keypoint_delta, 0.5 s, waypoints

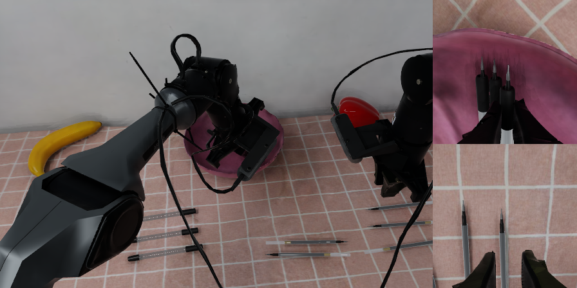R 244 488 370, 0 100 5, -9 -5 99, 17. L 22 509 481, 23 94 24, -63 34 -70, 9. Camera 557, -5 71 70, 100 7 0

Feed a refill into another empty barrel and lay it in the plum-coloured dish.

R508513505500498478499503487 L499505501502500501497503494
